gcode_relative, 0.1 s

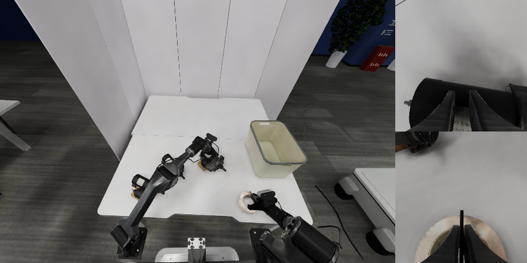R 226 -292 93, 71 33 -62, 31 -94 -14, 3. L 510 -56 95, 41 -29 -86, -58 -81 0, 13. Camera -99 9 913, 69 3 -72, 5 -100 2

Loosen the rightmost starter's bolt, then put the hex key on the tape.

T1 G91 G1 X-0.3 Y0.3 Z-0.2 A0.0 B0.0 C0.0 S0.0
T2 G91 G1 X0.6 Y0.0 Z-0.2 A0.0 B0.0 C0.0 S12.4
